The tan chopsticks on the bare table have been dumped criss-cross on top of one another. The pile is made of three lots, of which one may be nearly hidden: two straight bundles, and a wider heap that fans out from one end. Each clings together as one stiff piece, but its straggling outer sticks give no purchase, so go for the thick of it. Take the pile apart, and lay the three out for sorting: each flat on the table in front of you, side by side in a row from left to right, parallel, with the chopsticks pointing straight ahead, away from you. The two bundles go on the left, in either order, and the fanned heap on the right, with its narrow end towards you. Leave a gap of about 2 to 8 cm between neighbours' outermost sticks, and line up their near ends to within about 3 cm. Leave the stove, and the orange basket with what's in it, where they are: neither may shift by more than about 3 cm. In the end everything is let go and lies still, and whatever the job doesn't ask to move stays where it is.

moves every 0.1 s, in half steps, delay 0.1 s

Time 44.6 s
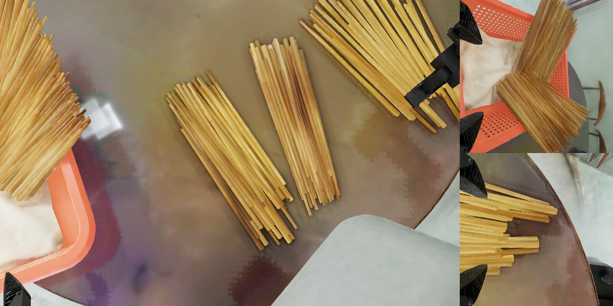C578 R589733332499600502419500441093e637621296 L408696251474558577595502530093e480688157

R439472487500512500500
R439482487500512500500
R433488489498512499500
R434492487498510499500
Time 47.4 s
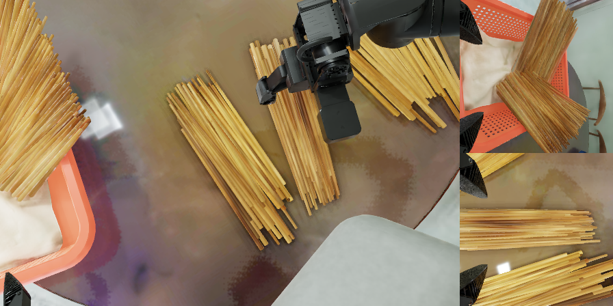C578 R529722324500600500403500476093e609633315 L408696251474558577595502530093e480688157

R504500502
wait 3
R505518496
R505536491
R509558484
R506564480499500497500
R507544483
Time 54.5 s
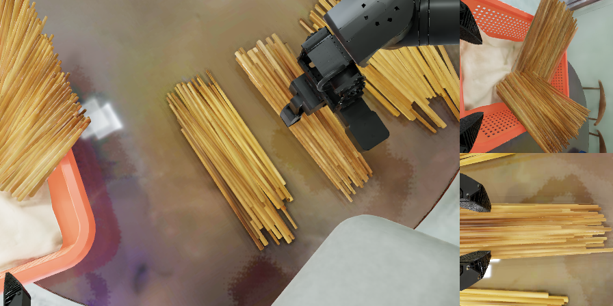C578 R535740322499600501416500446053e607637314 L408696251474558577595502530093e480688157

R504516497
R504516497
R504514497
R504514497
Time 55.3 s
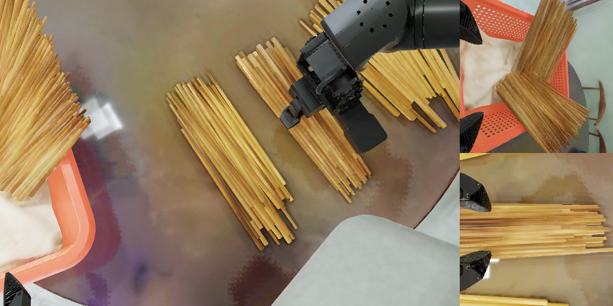C578 R535744322499600500416499446067e606639314 L408696251474558577595502530093e480688157

R503504499500500500512e505510496
R505504496
R505504498
R506504497
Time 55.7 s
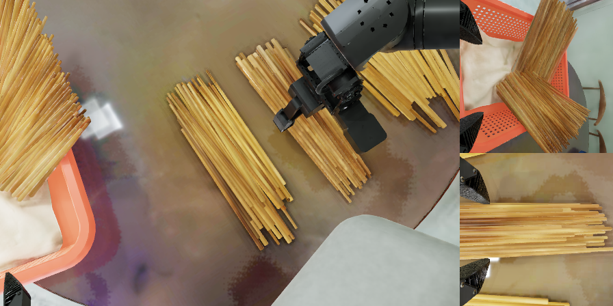C578 R535744322498600501416499446079e606640314 L408696251474558577595502530093e480688157

R506504497
R506504497
R505504498
R505504498
R504504497
R504504497
R504502497
R503502499
R504502500
R504502500
R504502500
R503502499
R503502499
R503502499
R503482499
R503460499
R501434498500500500510
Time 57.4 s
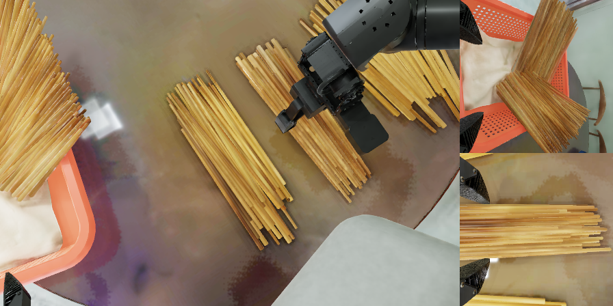C578 R536741321499600500416500446079e608638313 L408696251474558577595502530093e480688157

R503422495502500501510
R511416479502500501512
R522414464501500503507
R528420452
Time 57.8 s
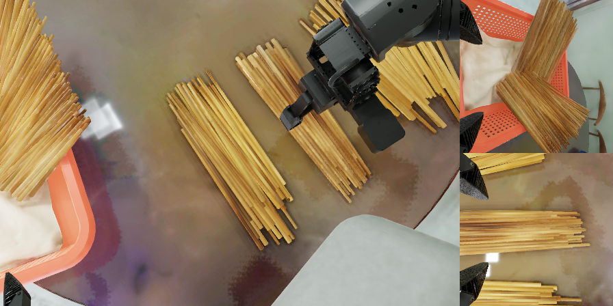C578 R539725317499600500416499446091e615632312 L408696251474558577595502530093e480688157

R532424449
R529434450
R525442457e538486475
R521456466e529492479
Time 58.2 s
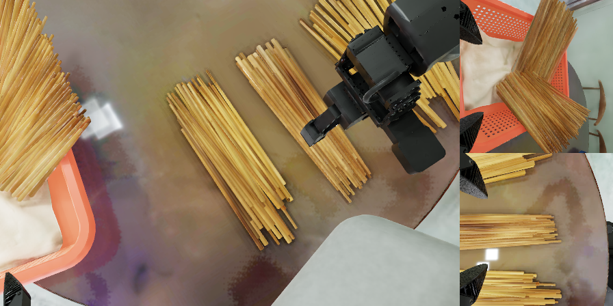C578 R545711307499600500416499446092e624627307 L408696251474558577595502530093e480688157

R516466470
R509482484
R503494495
hold
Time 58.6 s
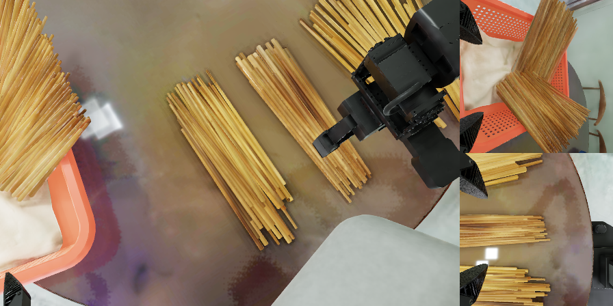C578 R547707303499600500416499446092e628626305 L408696251474558577595502530093e480688157

hold
hold
hold
hold
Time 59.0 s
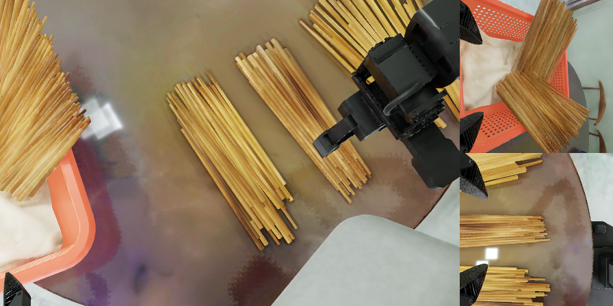C578 R547707303499600500416499446092e628626305 L408696251474558577595502530093e480688157

hold
hold
hold
hold
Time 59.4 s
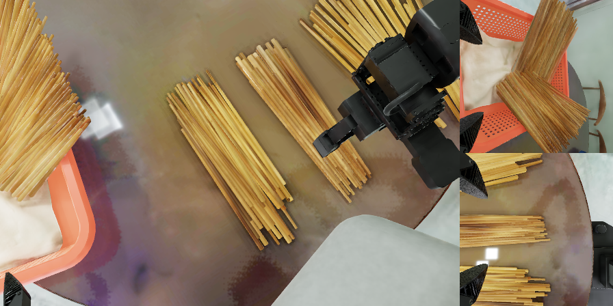C578 R547707303499600500416499446092e628626305 L408696251474558577595502530093e480688157

hold
hold
hold
hold
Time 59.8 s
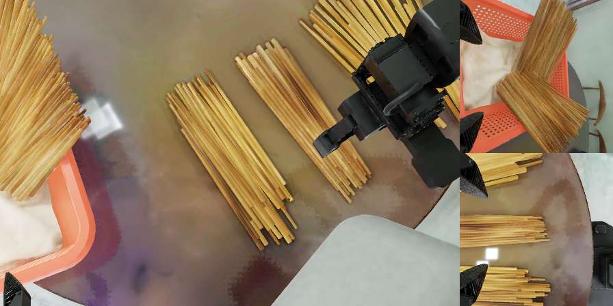C578 R547707303499600500416499446092e628626305 L408696251474558577595502530093e480688157

done
